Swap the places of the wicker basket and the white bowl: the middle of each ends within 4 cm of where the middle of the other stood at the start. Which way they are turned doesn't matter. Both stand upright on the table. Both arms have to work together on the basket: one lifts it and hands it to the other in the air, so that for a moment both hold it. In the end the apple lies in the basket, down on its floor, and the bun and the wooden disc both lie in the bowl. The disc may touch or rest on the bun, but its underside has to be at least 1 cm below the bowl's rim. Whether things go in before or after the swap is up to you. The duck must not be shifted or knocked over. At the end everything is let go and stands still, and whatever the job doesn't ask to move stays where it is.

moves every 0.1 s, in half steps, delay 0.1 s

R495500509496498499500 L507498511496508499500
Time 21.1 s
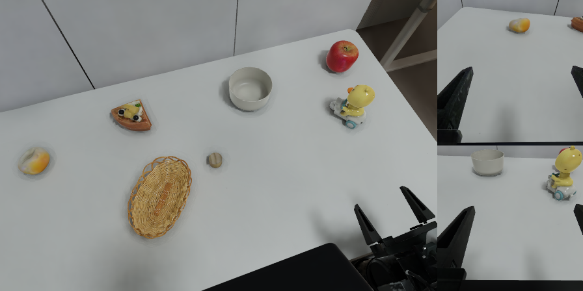C563 R575633291468501595595497532092 L415636240468510594594491533092

R492498518494498498500 L515496524492514497500
R480500540482496496492 L535496552483532494487
R469506559471492492492 L548496571473544493487
R459514585458492488487 L566504592457554490481
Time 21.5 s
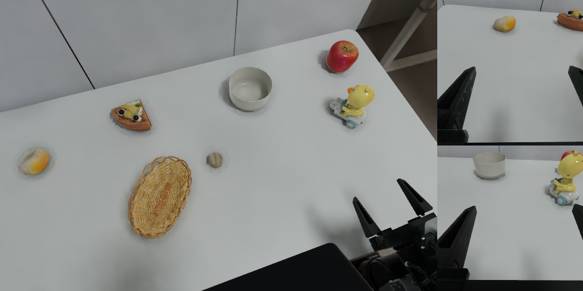C563 R572629297465508593594497535083 L422635251489522597599489513077

R446522602448490487491 L579506605451558490487
R435526630438492483485 L577510615444550490480
R422526655432490481489 L577516621441546488486
R411536677427490479483 L578522626441542486480
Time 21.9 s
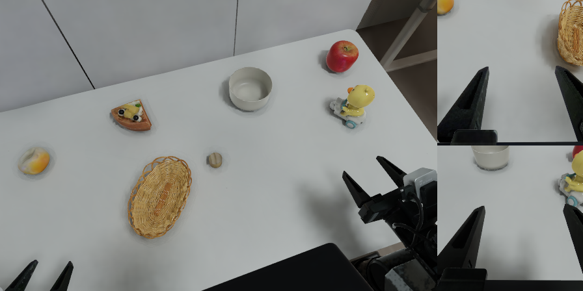C563 R566629308464526589593499538067 L435636269520549585598482487055

R402546697423492478488 L571524627441536486487
R395560711423492478483 L564526623447530488489
R388570724423492478489 L561524620451526488495
R386578732425494479485 L553522598461522489500
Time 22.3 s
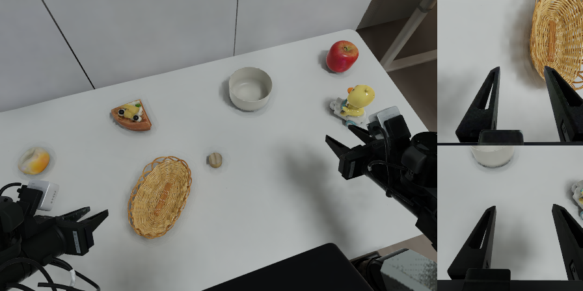C563 R557628328463548580592503540046 L447640292540573556591467477038

R382586737427494479490 L546520583472518490500
R382590737434494482494 L533514553484512492500
R383594735440496484500 L524510536491508495500
R394596713451496488500 L513506513494504498500
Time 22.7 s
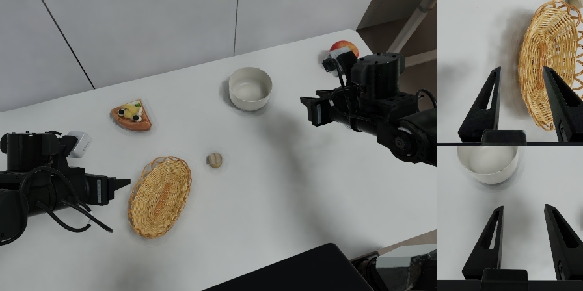C563 R546630352465566567591506541037 L453643303548577542588459475038

R404596691461496491500 L509500505
R424590650468498494500 L504500499
R443582607479498495500 L504502499
R466568558485498495500 L504502499
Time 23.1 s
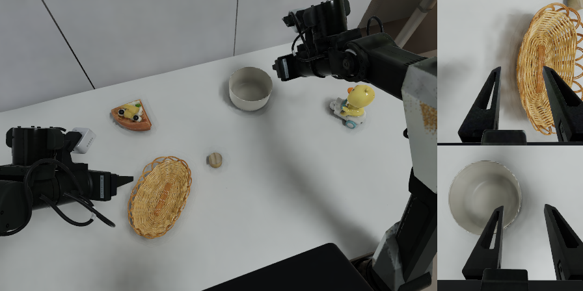C563 R535639377467575557591510541037 L454643304549577541587459475038

R484550516489498496500 L504502499
R492520499
R494500500
R494496500
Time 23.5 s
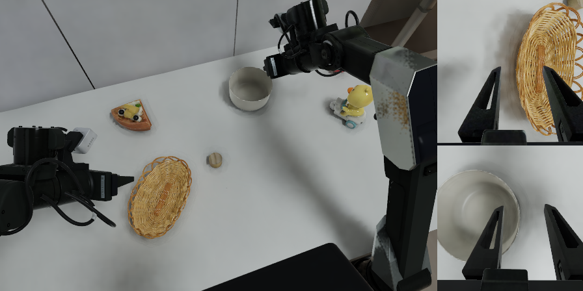C563 R534644378468578553591510541037 L454643304549577541587458474038

R494494498
R496496499
hold
hold
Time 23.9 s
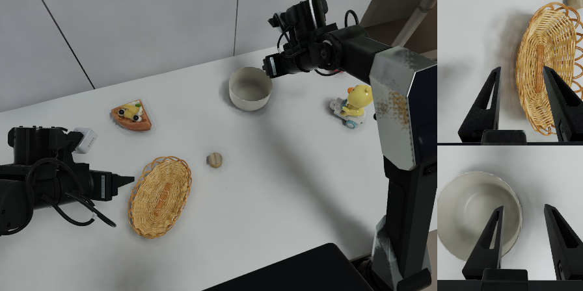C563 R533643378467578553591510541037 L454643304549577540587458474038

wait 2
R499512497 L508510503502502501500
R497522497 L515522505503504499500
R496542492 L523542501500508500500
R496552494 L527556496497510501500
R498552493 L523552493497508501500
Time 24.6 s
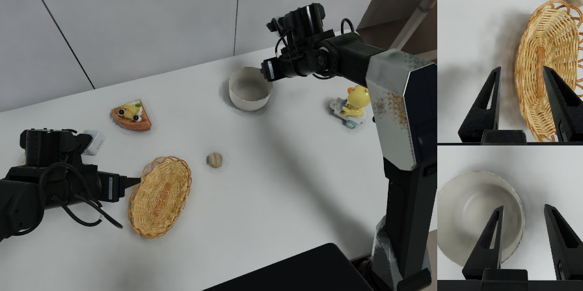C563 R532648378466577554590510542037 L458649305551577539586458470038

R499546496 L520546492
R501538496 L513532494
R501530496 L510524495
R501518498498502499463 L503512499500498500462
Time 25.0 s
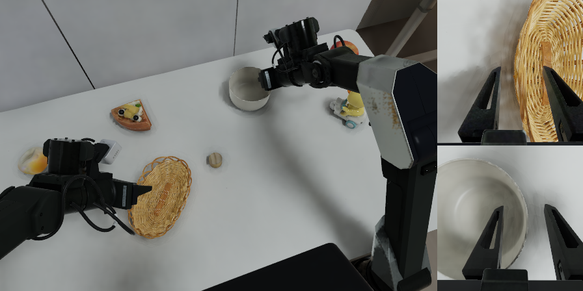C563 R532654377466577554590511542037 L461656303552577537585458468038

R503510499498502499463 L500506500500498500462
R503506499500502500477 L498502499500500500477
R503506499501500498495 L498502499500500500494
R503504499499500497495 L497500501500498500494
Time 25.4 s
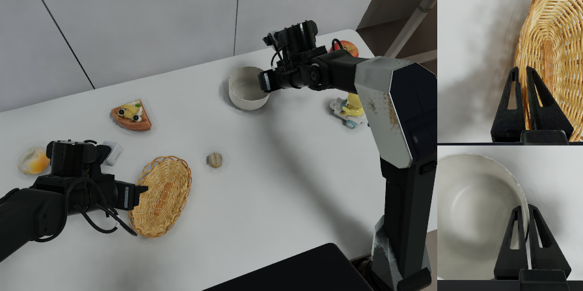C563 R531655377466577554590511541005 L461657303552577537585458468006

R503504499 L497500501500498500495
R503506499
R502504501
hold
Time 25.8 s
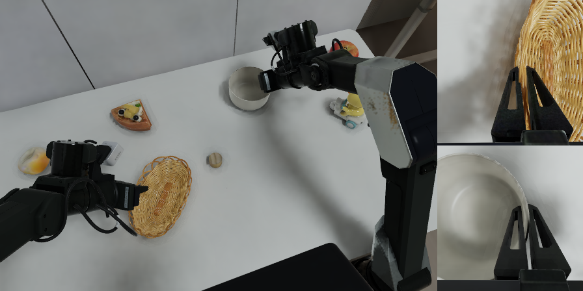C563 R532655377466577554590511541005 L461657303552577537585458468006

hold
R503504499
R503504499
hold
R501488498 L500488500
R501474498 L498476499
R484440480502496501496 L478446501500486500495
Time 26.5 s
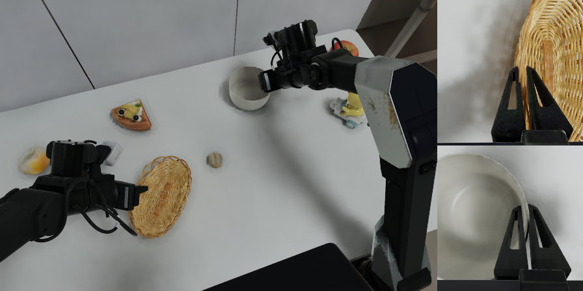C563 R532655376468580551591510541005 L461655303551578536586458471006

R465410465505490504496 L458420505502474501495
R433394437508482507496 L432420507506456500495
R415394421510478508496 L416436505506442500495
R402418402507470504496 L413460500504438499495
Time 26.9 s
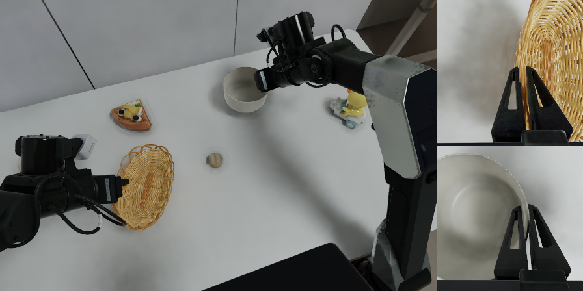C563 R522643364463580548586510550005 L447643303535578551591458502006

R399436394507464504496 L417470502506438500495
R397460391504458506496 L415476501504442501495
R399476388503456505496 L411476500504446501495
R399494386501456503496 L420474500502460501495
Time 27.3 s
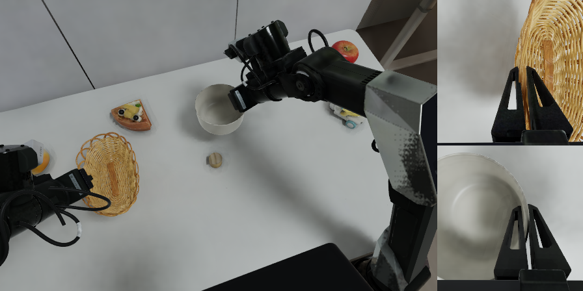C563 R506638347453579539573510568005 L431640303513578561584459534006

R399502386501456503496 L430474500503474499495
R399512388501460504496 L451478502503484499495
R401520388501464504496 L468478502502492501495
R411528396501472504496 L487484502
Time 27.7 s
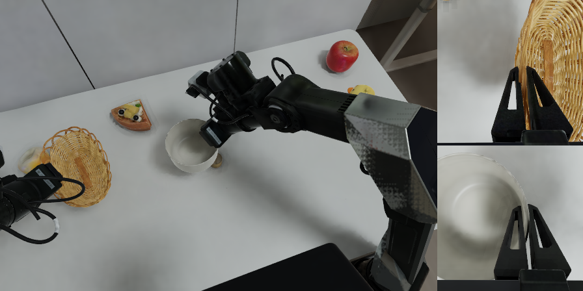C563 R486642325443579525551510585005 L421637303505578562579459545006

R418534405501480503496 L494488504
R436536426501486503496 L501492504
R448538440501488504496 L501494503
R470538464499494502496 L501494503
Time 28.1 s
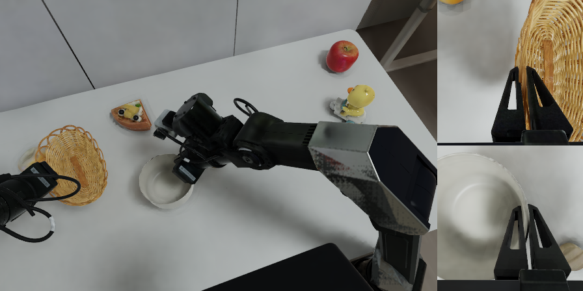C563 R476649313441578521545510589005 L420636303505578562579459546006

R482538479 L501496503
R490528492 L501496503
R493520496
R495506496501498504524
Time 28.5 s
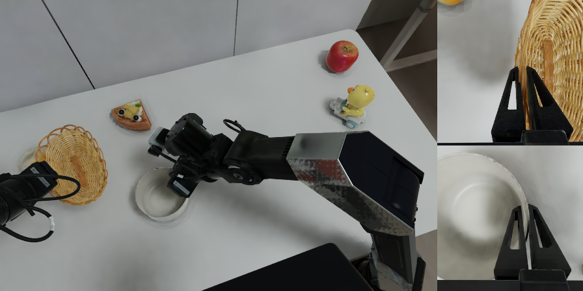C563 R474655311440578520544510589008 L420636303505578563579459545006

R499502497499498502524
R499500496499500502517
R496494499
R496492499
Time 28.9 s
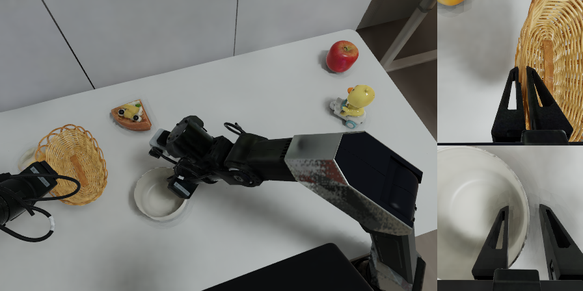C563 R474657311441578520544510589027 L420636303505578563579459545006

R496490499
R496492499
R496494499
R499496497
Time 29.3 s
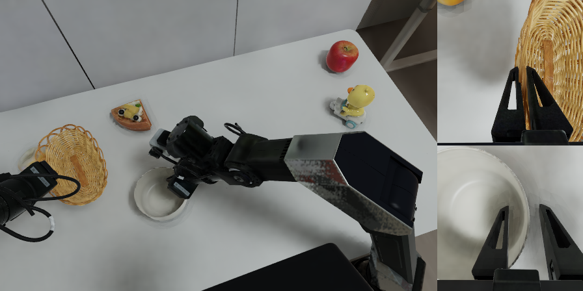C563 R474656311441578520544510589027 L420636303505578563579459545006

hold
hold
hold
hold
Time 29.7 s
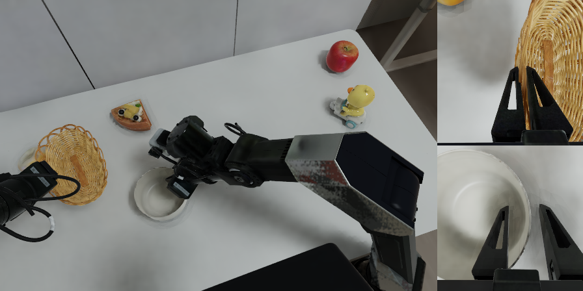C563 R474656311440578520543510589027 L421636303505578563579459545006

hold
R500486500
R501472503
R506432506497504501500 L514500503
R509400510495510503500 L527500507
R523370514489528507505 L566500518500506500495
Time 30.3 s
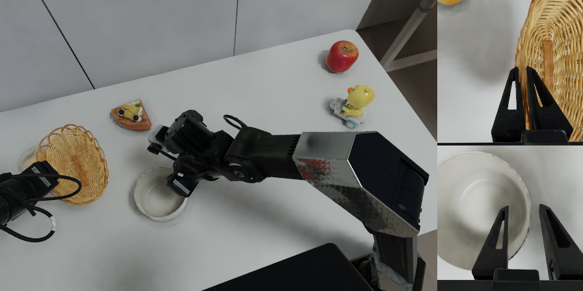C563 R475647310442580518546513588027 L423636304505578563579459545006

R535358514484540511505 L595502526500510500495
R550362515478552514506 L624504533498518499495
R553370518477558518500 L634504535498524499495
R558390528478554514500 L635504537500524500495
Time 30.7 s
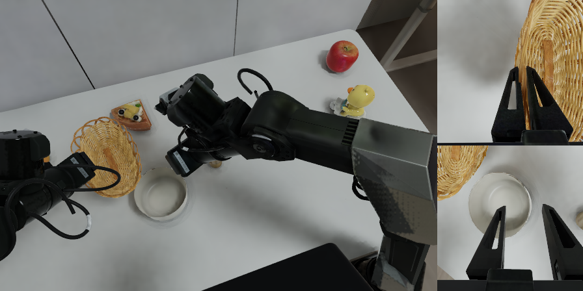C563 R483624311444579524571531563034 L443635310511577563583458537006

R561406538479550512500 L628506533500520500495
R563454557481542506500 L609506528498514499495
R561498569486532504500 L589506524498510499495
R543546559486526497500 L558504515
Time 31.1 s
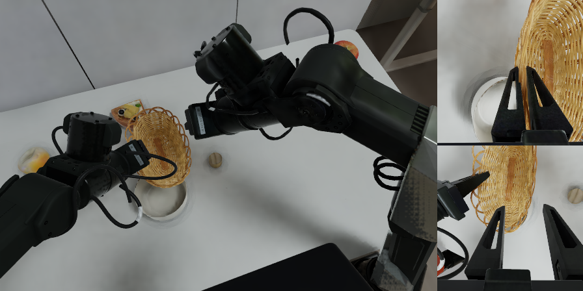C563 R494614320447580529583543535034 L466635316518577561586458527006

R528564543487520494500 L537504510
R508552520491510495500 L518504504
R497536508495506496500 L508504503
R499518504 L502506501
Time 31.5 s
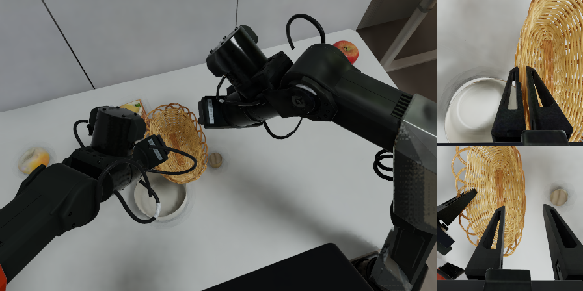C563 R496621323450582528586543527034 L469635316519577561587458527006

R501510503 L500506500
R501504504 L500504500
R501502504 L500504500
R503502505 L500504500
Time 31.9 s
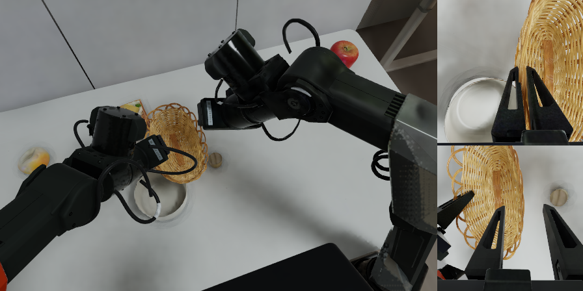C563 R496622324451583528587542527034 L469635317518577561587458527006

R501502503
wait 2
R495512503500498500500
R488524504
R481544500499496502500
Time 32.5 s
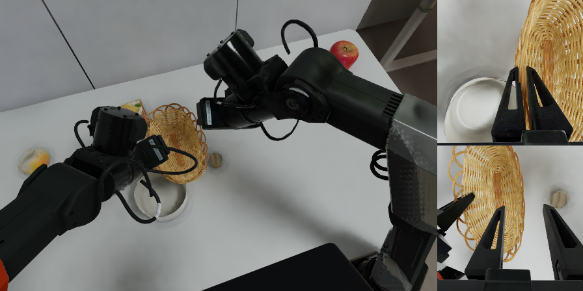C563 R494625325450582529586543527034 L469635317518577561587458527006

R474556495497492503500
R479554489496494501500
R480546489
R485534489
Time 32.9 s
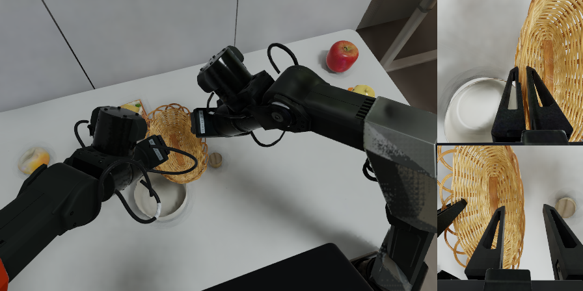C563 R491633324449581527585544528034 L469635317518577561587458527006

R488526492
R494514494500498500465
R497506495500498500465
R499502496500498500479
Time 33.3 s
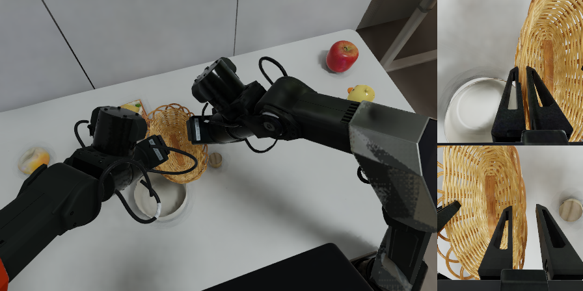C563 R489636323448581527585545529007 L469636317518577561587458527006

R501502498501500498494
R503502499501500498494
R503500499500500500494
hold
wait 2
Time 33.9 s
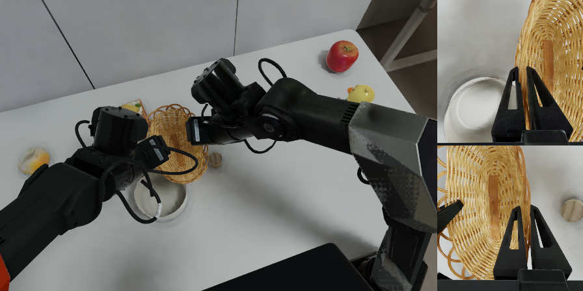C563 R489636323448581527585545529006 L469636317518577561587458527006

hold
L500500500500500500531
L500500500500500500531
L500500500500500500522
R496496501
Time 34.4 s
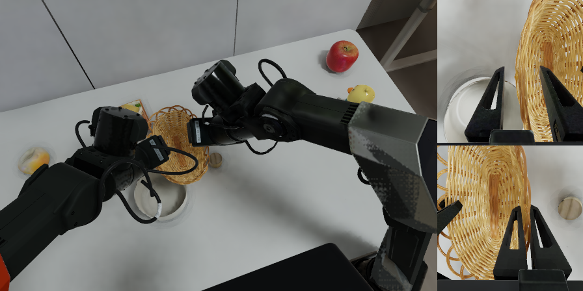C563 R490637323449582526585543529006 L469636317518577561587458527035

R497496501
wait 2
L494486498
L489472496
L467436493502496501505
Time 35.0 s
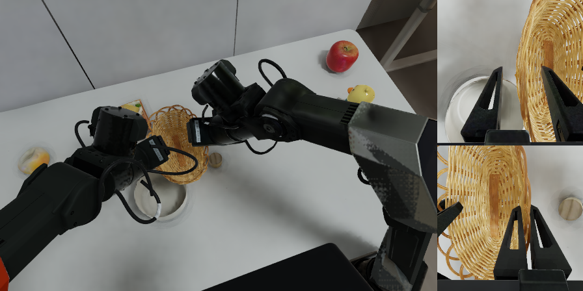C563 R490636323449582526585544529006 L468634316518578560587459528035

L450410492504494501505
R509504511 L416414499504488506515
R520510523500504500495 L391436505501484509513
R553514556501514498495 L368476510493472515520
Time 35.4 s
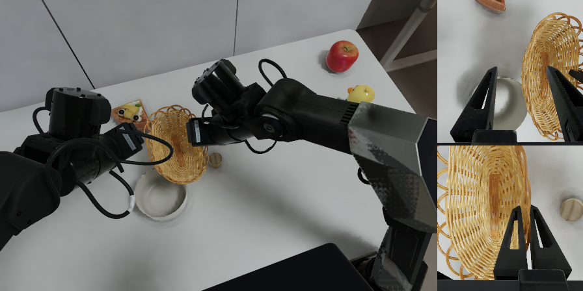C563 R491638326449582527585544529006 L450619315508578562586463536055

R578516581501518498495 L358500513487466519514
R600506603500534500495 L360524516482462523520
R609500615501546498495 L359536518478458526514
R612500618501552498495 L366550516477460524520
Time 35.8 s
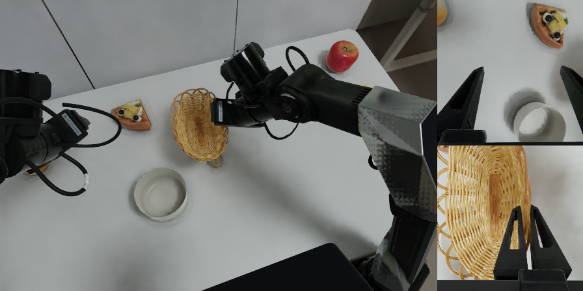C563 R506639341455582535589543514006 L426622317482583553579480558077

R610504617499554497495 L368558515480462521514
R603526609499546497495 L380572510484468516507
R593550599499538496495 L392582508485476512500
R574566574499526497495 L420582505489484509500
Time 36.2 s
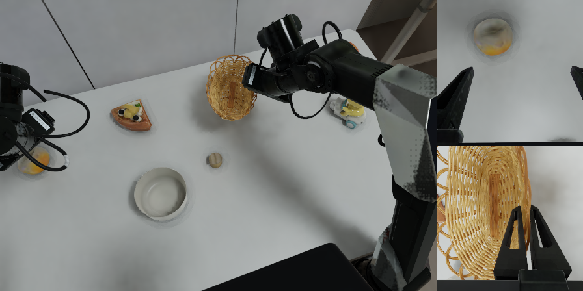C563 R524641361467581548589543488006 L403633319462585538566496575090

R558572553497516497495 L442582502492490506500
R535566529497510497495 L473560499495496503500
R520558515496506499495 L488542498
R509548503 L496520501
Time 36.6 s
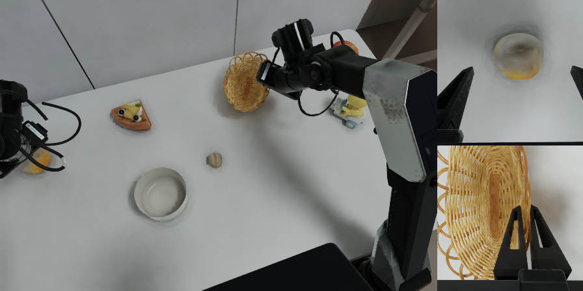C563 R531653368472582549589542481006 L395645320459585533562500579090

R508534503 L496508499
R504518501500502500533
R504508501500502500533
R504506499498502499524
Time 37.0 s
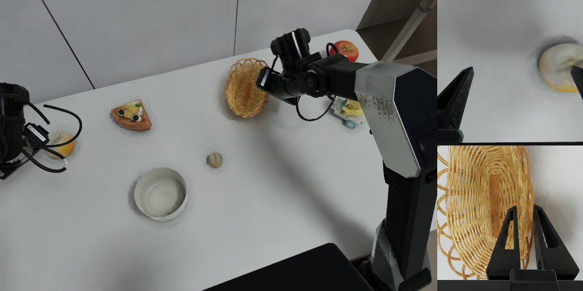C563 R531656369472582550588543480032 L395646320459585532562500579090

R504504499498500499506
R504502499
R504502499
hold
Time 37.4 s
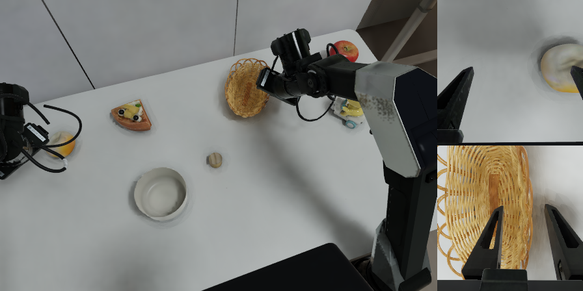C563 R531656369471582549588543480037 L395646320459585532562500578090

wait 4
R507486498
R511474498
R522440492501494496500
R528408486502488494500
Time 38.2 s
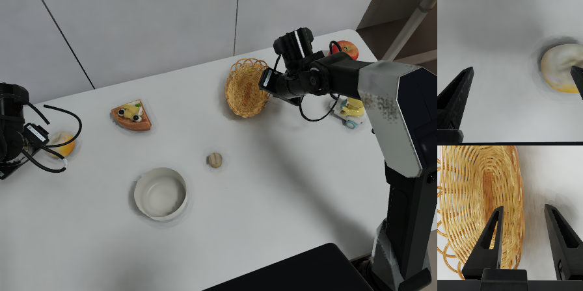C563 R534652366473585545591539482037 L395646320459585532562500578090

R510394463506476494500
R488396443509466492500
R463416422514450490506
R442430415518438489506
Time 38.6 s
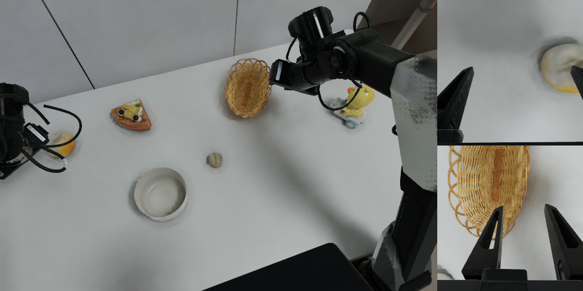C563 R534638358469585543595532504039 L395646320459585532562500578090

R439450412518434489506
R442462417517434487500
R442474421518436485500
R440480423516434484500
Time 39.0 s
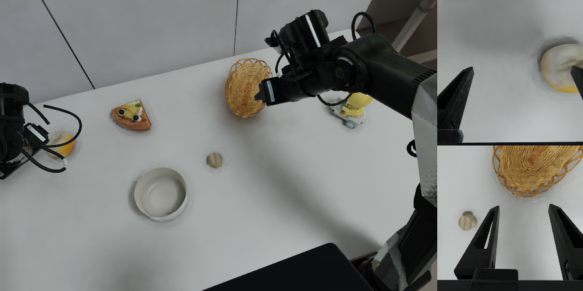C563 R522631342459584535582517554045 L395646320459585532562500578090

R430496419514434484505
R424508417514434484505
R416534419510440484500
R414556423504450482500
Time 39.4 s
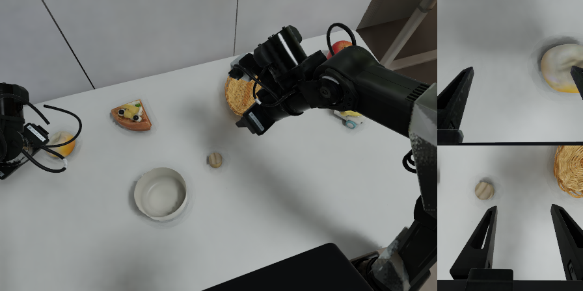C563 R511632329456586526557504582049 L395646320459585532562500578090

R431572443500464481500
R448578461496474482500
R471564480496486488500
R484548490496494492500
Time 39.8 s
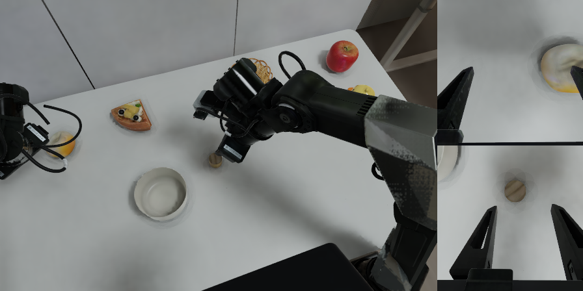C563 R501644322460590518542500591049 L395646320459585532562500578090

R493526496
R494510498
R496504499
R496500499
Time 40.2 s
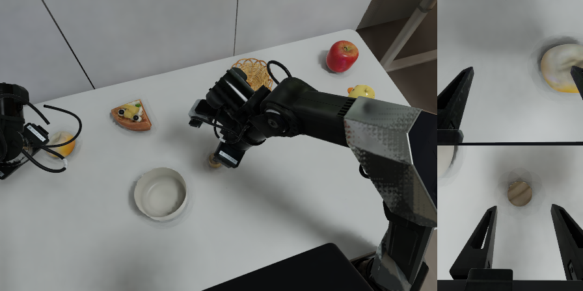C563 R501647322462591517541500591049 L395646320459585532562500578090

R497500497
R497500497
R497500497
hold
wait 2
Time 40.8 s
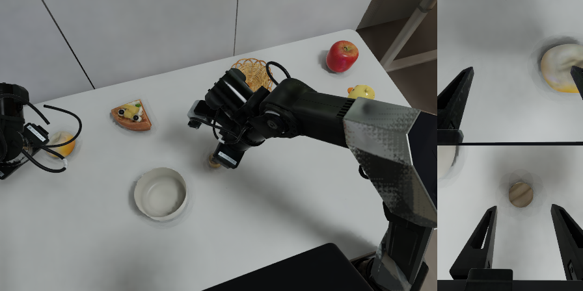C563 R500647321461591517541500591049 L395646320459585532562500578090

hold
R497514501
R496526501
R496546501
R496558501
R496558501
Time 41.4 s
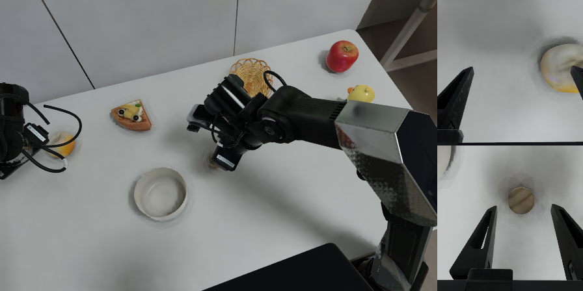C563 R499653322460590518541500591049 L395646320459585532562500578090

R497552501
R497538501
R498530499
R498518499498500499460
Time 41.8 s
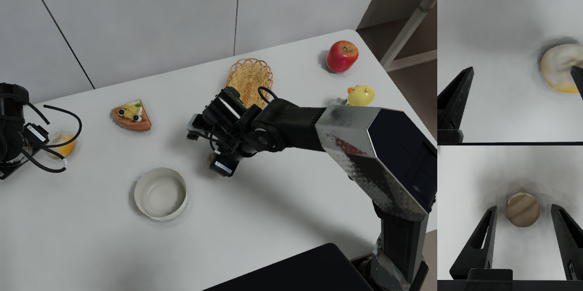C563 R499660322461590517541500591049 L395646320459585532562500578090

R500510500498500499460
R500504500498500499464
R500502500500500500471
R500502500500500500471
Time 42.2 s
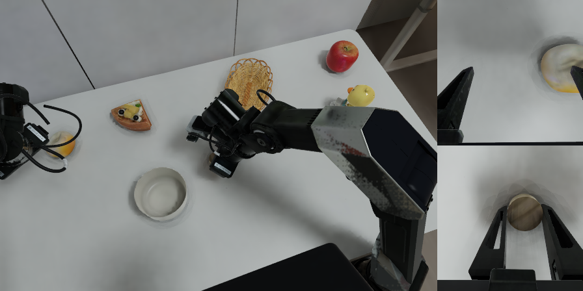C563 R498661322461591517541500591030 L395646320459585532562500578090

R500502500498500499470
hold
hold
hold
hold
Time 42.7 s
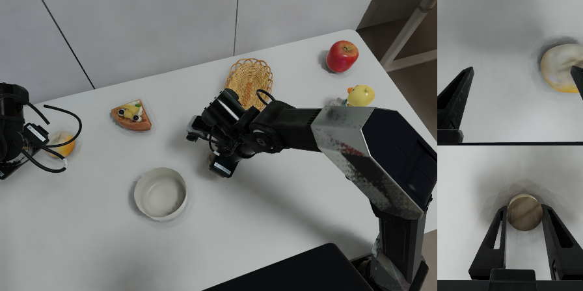C563 R498661322461591517541500591030 L395646320459585532562500578090

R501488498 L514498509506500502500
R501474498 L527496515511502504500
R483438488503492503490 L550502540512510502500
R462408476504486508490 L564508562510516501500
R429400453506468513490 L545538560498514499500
